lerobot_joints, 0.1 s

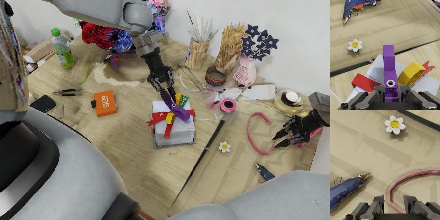R joints 24 58 -105 38 51 40 -77, 544 -327 80, -22 38 -90, 87 49 -1, 28. L joints 143 57 -74 -80 -65 -11 56, 456 33 161, -25 -62 -74, -93 37 0, 19. Camera -14 -225 848, 50 31 -81, 52 -85 0
{"right_j1.pos": 23.5, "right_j2.pos": 58.1, "right_j3.pos": -105.2, "right_j4.pos": 38.1, "right_j5.pos": 50.7, "right_j6.pos": 40.1, "right_j7.pos": -76.7, "right_grip.pos": 27, "left_j1.pos": 142.7, "left_j2.pos": 56.8, "left_j3.pos": -74.1, "left_j4.pos": -79.6, "left_j5.pos": -64.5, "left_j6.pos": -10.8, "left_j7.pos": 56.1, "left_grip.pos": 19}

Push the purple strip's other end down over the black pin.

{"right_j1.pos": 23.5, "right_j2.pos": 58.1, "right_j3.pos": -105.2, "right_j4.pos": 38.1, "right_j5.pos": 50.7, "right_j6.pos": 40.1, "right_j7.pos": -76.7, "right_grip.pos": 27, "left_j1.pos": 143.0, "left_j2.pos": 57.0, "left_j3.pos": -73.7, "left_j4.pos": -79.6, "left_j5.pos": -64.1, "left_j6.pos": -10.7, "left_j7.pos": 55.7, "left_grip.pos": 12}
